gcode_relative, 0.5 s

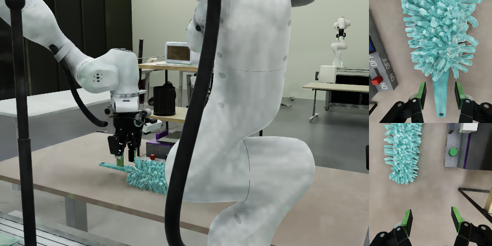R 438 -195 176, -1 7 -100, 98 18 0, 75. L 350 107 56, -1 0 -100, -100 2 1, 55. Camera -639 -652 458, 85 47 -22, 49 -87 0

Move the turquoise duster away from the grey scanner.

T1 G91 G1 X0.0 Y0.0 Z0.0 A0.0 B0.0 C0.0 S75.9
T2 G91 G1 X0.1 Y0.7 Z-13.0 A0.0 B0.0 C0.0 S55.9
